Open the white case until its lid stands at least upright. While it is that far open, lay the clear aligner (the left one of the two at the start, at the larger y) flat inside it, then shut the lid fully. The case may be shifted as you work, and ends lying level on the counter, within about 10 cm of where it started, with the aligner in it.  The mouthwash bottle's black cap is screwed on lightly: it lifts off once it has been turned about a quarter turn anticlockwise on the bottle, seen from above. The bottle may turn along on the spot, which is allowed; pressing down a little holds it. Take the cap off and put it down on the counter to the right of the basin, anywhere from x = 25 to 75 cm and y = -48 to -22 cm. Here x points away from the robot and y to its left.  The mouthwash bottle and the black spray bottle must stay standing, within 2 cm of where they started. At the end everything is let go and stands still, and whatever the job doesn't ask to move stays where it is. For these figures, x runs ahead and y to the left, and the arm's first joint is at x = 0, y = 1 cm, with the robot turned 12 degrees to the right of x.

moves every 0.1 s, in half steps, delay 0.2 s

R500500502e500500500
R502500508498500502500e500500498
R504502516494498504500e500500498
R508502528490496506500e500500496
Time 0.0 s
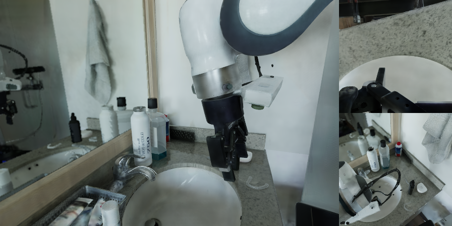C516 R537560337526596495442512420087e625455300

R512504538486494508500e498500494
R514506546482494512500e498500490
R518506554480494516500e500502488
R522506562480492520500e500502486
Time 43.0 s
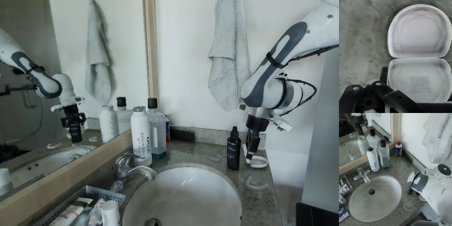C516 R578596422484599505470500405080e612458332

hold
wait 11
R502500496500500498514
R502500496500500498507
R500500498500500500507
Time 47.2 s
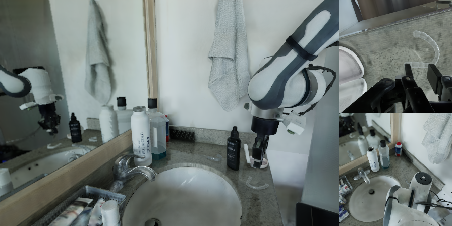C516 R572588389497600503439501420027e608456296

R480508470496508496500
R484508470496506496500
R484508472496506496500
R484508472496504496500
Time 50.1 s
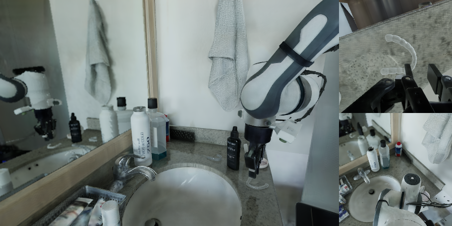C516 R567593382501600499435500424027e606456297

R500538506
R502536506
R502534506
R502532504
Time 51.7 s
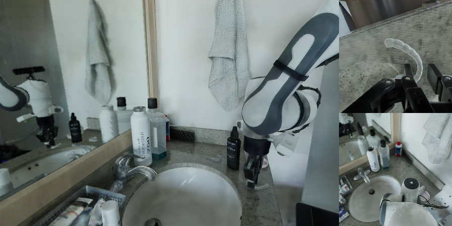C516 R567602383500600500435500424027e605455308

hold
hold
hold
R500498500502500500473
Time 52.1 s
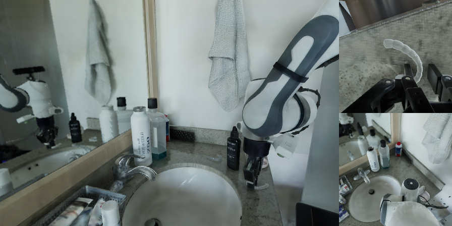C516 R567603383500600499435500424027e605455310

R500498500502500500473
R502498500500500500476
R502498498500500500486
R502498498500500500492
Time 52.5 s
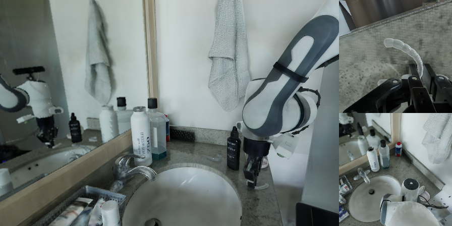C516 R567603383500600500435500424008e605455309

R502498498500500500492
R502498498500500500492
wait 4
R500482500
R498466500
R498438498
R496416496
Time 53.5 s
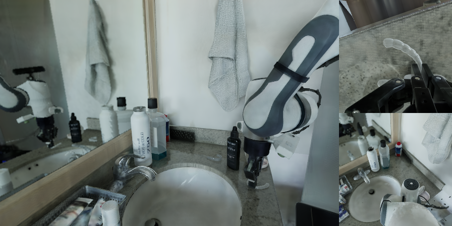C516 R567602383500600500435501424008e605455307

R494428498
R492448498
R494474496
R494490494
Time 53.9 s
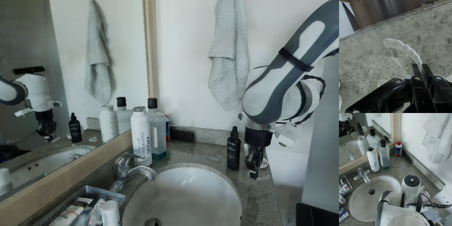C516 R568593383501600502434502425008e606456298

R494498494494498504492
R494500494494498504492
R494500496
R494498498
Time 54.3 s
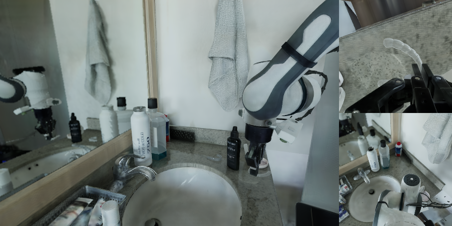C516 R568591383501600501434501424008e606456295

R494498500
R494498502
R496498502
hold
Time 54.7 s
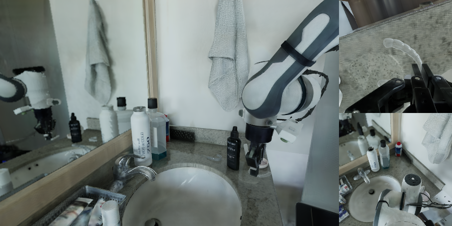C516 R567591382500600500435500424008e606456295

hold
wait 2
R512502508500486500492
R526500516498472500492
R534500520498460500492
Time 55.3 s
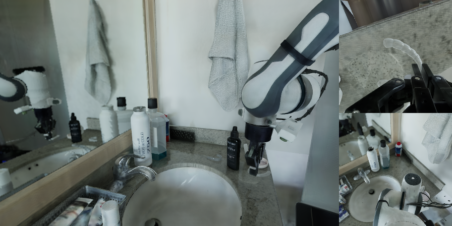C516 R567591383500600500436500423008e607456295

R538500520498452500492
R538502520498448498492
R536502520498446498492
R534502522498444498492
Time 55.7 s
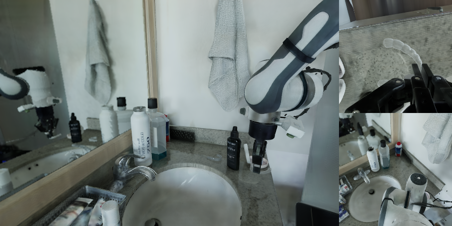C516 R572590385498600499454498411008e608456296

R534502522498444498492
R534502524498444496492
R532502524498444496492
R532502526498444496492
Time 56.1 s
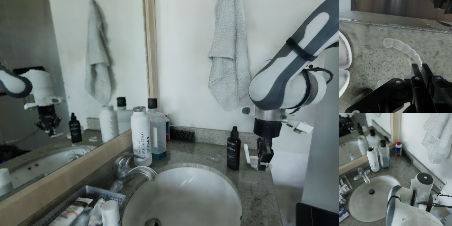C516 R577590388497600497480497402008e609455299

R532502526498444496492
R532502528498444496492
R532504528498444496492
R530504528498444496492
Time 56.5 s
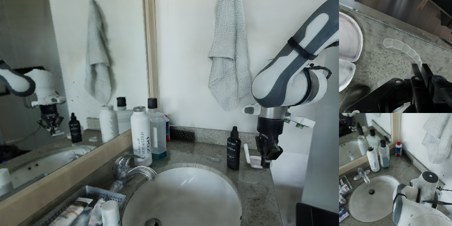C516 R581590391498600496508496400008e611455302

R530504528498446496492
R530504530498446496492
R530504532498444496492
R530504532498444496492
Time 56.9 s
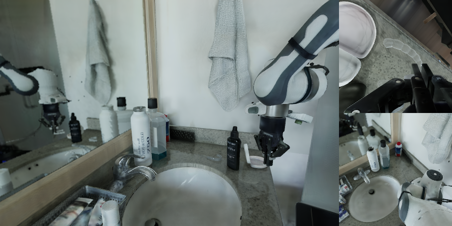C516 R585589395499600495535495406008e612455305

R528506534498444496492
R528506534498444494492
R528506534498444494492
R526506536498444494492
